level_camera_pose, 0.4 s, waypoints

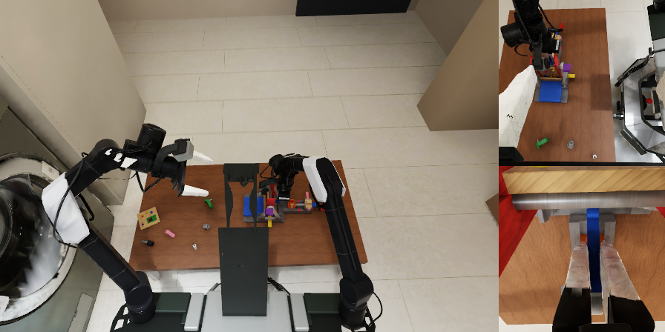R 119 1067 569, -5 100 0, 4 1 100, 10. L -133 640 411, 89 46 1, 1 0 -100, 101. Camera 1455, -2 82 57, 100 2 0
R530767392495600500504501600010 L467660353589546501501500400101

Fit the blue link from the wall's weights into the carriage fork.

R530768392492600500504501600000
